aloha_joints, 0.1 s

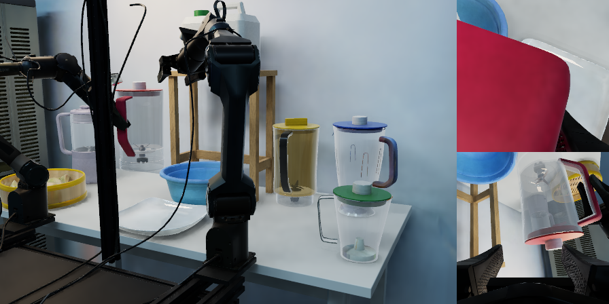R joints 36 75 -83 30 52 -27, 241 0 385, 34 77 -54, -86 48 14, 74. L joints -23 49 -48 -36 60 51, 155 108 265, 31 -64 -70, -90 -43 -1, 18. Camera -817 -725 421, 87 46 -18, 47 -88 -1
[-0.397, 0.859, -0.834, -0.627, 1.041, 0.896, 0.18, 0.621, 1.310, -1.450, 0.530, 0.912, -0.470, 0.75]

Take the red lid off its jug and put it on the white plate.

[-0.382, 0.867, -0.829, -0.632, 1.028, 0.915, 0.00, 0.684, 1.414, -1.587, 0.510, 0.934, -0.505, 0.74]
